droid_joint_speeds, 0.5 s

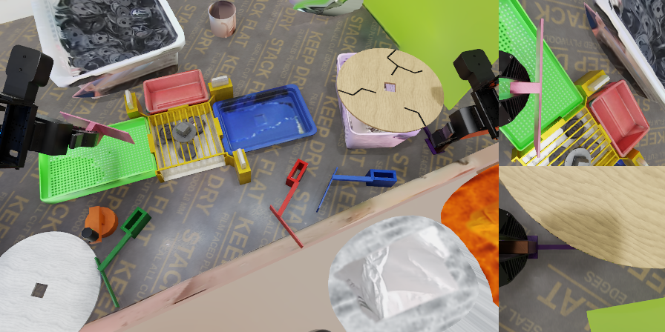R joints -34 -81 32 -86 -104 75 -21, 389 -536 29, 20 -2 -98, -10 -100 1, 14. L joints -119 41 -126 -83 103 44 -8, 603 203 134, 39 -32 -86, -63 -77 0, 12. Camera 169 21 705, 41 -15 -90, -34 -94 0

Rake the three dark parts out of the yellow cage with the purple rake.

[-0.21, -0.03, -0.01, 0.23, -0.98, 0.07, -1.00, 1.00, 0.00, 0.00, 0.00, 0.00, 0.00, 0.00, 0.00, 1.00]
